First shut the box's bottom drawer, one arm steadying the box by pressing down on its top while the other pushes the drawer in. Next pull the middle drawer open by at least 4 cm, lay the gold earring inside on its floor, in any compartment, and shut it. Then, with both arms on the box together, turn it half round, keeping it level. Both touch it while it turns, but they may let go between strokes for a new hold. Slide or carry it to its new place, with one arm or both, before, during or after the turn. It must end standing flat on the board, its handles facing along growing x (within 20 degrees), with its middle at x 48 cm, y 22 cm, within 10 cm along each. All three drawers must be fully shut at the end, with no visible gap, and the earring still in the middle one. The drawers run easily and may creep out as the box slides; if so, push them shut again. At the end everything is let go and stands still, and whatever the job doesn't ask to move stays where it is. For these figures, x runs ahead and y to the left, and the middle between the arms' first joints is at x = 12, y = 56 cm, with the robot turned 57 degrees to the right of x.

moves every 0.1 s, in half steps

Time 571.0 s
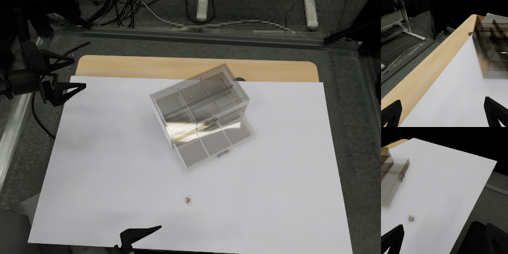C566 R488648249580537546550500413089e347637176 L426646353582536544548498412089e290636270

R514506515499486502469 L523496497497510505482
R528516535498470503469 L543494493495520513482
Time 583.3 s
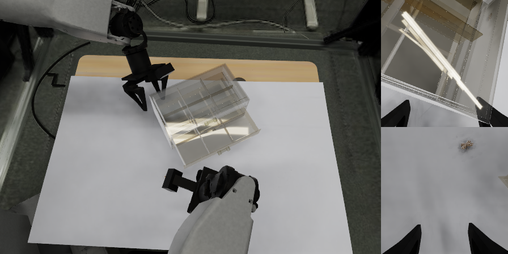C566 R500670277474596507527500596051e463607179 L471672342525573437437463432071e353599376

R433496528494472466500
R428494536494470462500e507490495
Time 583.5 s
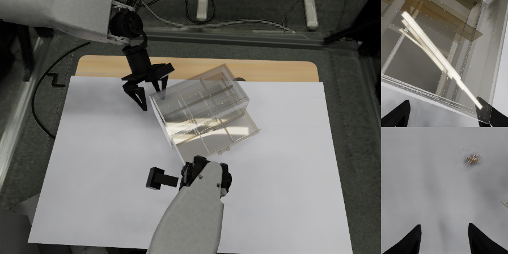C566 R493670280486599502517500599051e463607178 L471672342525573437437463432071e353599376

R424496534495468460500e509490501
R435496536498468460500
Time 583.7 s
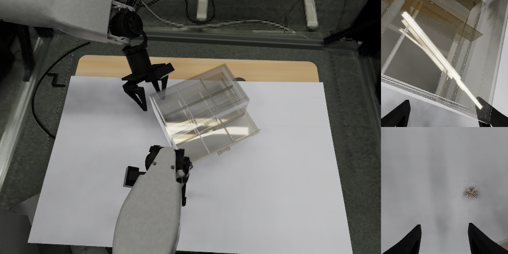C566 R485672283500600499505501600051e464606178 L471672342525573437437463432071e353599376

R461508540502478469500
R469530545502486480500
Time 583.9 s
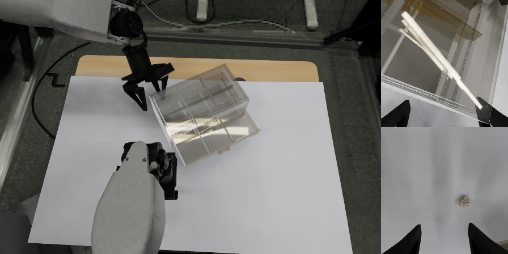C566 R483673287511599500498500600051e463607179 L471672342525573437437463432071e353599376

R481538536501492491500
R487536527
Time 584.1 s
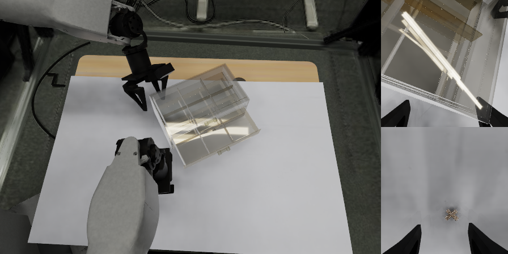C566 R480677290513599501495500600051e462609183 L471672342525573437437463432071e353599376

R495526513
R501516503e504496505
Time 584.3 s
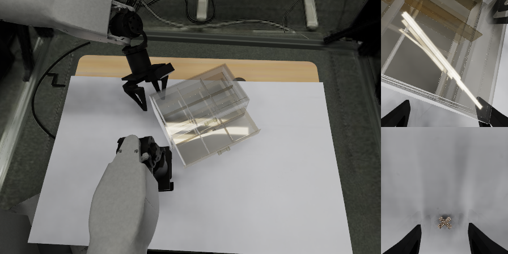C566 R480679292513599501495499600051e462610184 L471672342525573437437463432071e353599376

R497508501e506494501
hold
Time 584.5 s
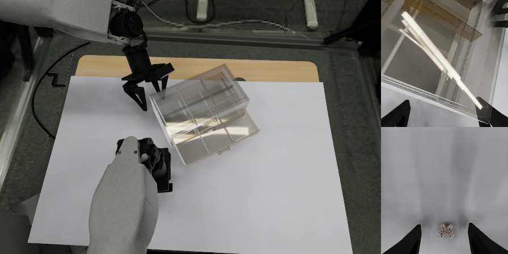C566 R479680291513599500495500600051e462609184 L471672342525573437437463432071e353599376

R503496502
R503496502
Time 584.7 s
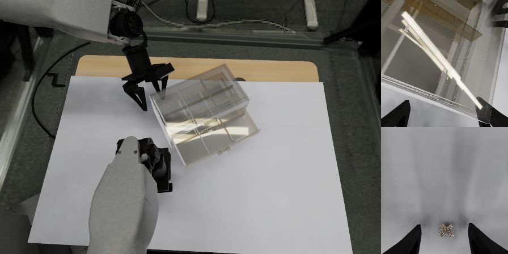C566 R479680291513599500495500600051e462609184 L471672342525573437437463432071e353599376

R502496501
hold
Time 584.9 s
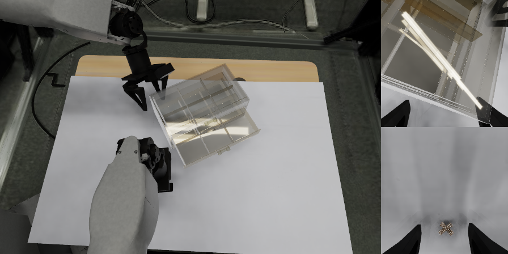C566 R480680291513599501495500600051e462609184 L471672342525573437437463432071e353599376

hold
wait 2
R501508503501500498460
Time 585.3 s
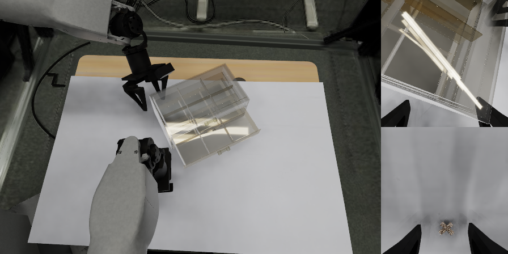C566 R480680291513599501495500600044e462609184 L471672342525573437437463432071e353599376

R501514503501500498460
R499514502500500500464
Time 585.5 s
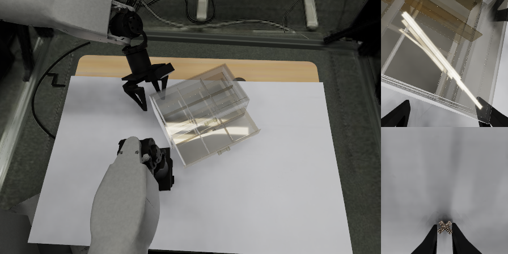C566 R481680292514599502496499600015e462609184 L471672342525573437437463432071e353599376

R497510501500500500484
R498510499498500499487
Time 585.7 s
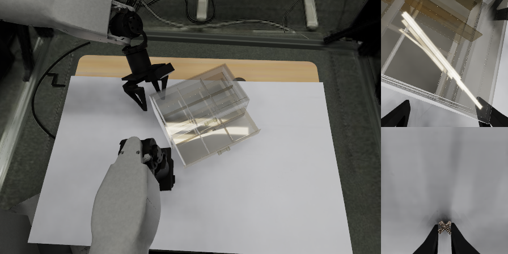C566 R481680292514599502496499600014e462609184 L471672342525573437437463432071e353599376

R496508500498500499487
R495496497499498502487
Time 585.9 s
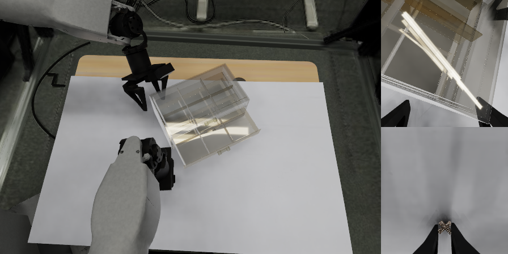C566 R481680292514599501496499600014e462609184 L471672342525573437437463432071e353599376

R495482497
R497458498
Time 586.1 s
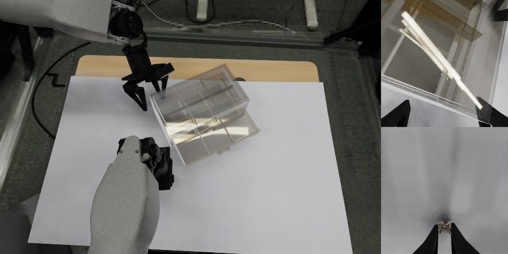C566 R480679292513599501495499600014e463609184 L471672342525573437437463432071e353599376

R498438499
R505426503
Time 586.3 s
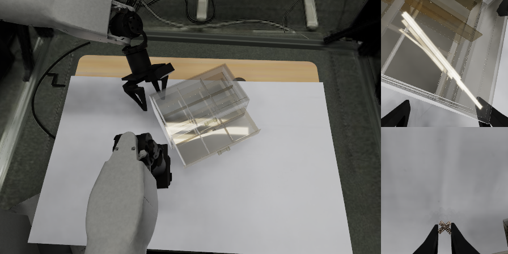C566 R480672292513599501495500600014e464607184 L471672342525573437437463432071e353599376

R505426503
R500444500
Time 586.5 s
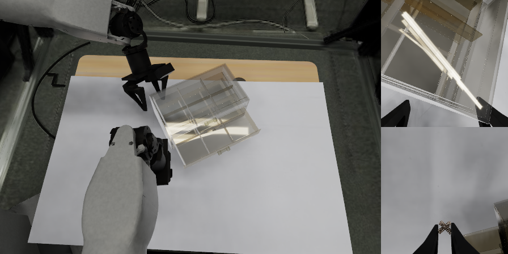C566 R480665292513599502495499600014e466605183 L471672342525573437437463432071e353599376

R498460499e523470497
R498482499e517476498
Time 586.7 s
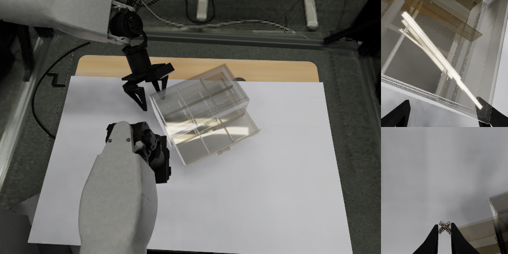C566 R480662292513599502495499600014e467603183 L471672342525573437437463432071e353599376

R505490499
hold
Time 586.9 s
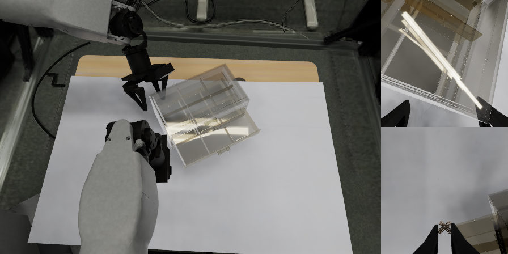C566 R480661292513599501495499600014e468601183 L471672342525573437437463432071e353599376

hold
R497504498
R497504498
hold
R509490508500512504490
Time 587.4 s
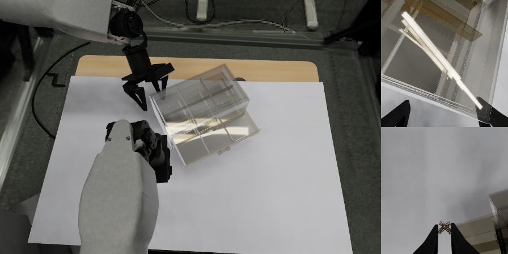C566 R481661292513599501496499600014e468601183 L471672342525573437437463432071e353599376

R520478517498522511490
R538478529502536517490
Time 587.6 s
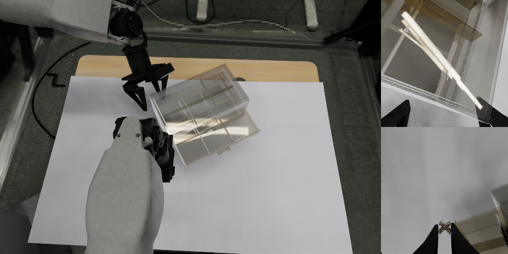C566 R483659293508600500506500600014e469601185 L471672342525573437437463432071e353599376

R546484543505544519490e516488549
R548496544504546521490e514486548
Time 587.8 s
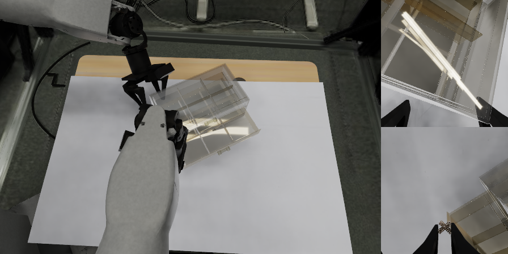C566 R487658297500600500523500597014e470601190 L471672342525573437437463432071e353599376

R551496544505546519490
R550498545509546519490
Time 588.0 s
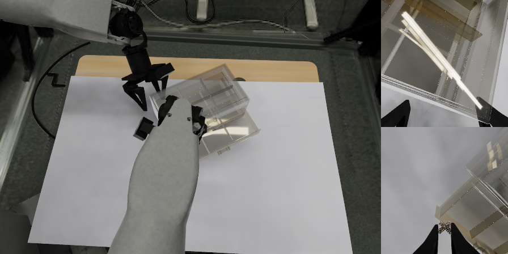C566 R492658300495600502535500594014e471600193 L471672342525573437437463432071e353599376

R544502544511546520490
R541508540511546520490e499504534
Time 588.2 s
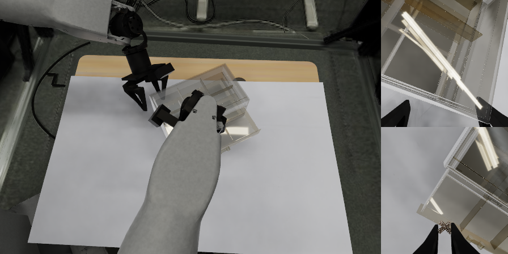C566 R498657305487599510555499584014e470601198 L471672342525573437437463432071e353599376

R541510540511544520490e498502531
R547504539513544517490
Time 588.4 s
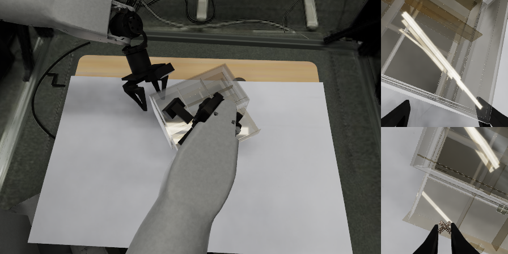C566 R502658309482597516567500574014e470602200 L471672342525573437437463432071e353599376

R548498544517546515490
R544508544519546516490
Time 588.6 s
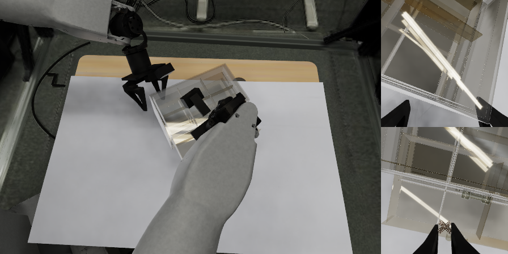C566 R508656312482595524577499564014e469602202 L471672342525573437437463432071e353599376

R536524542519546516490
R518548525510530511490
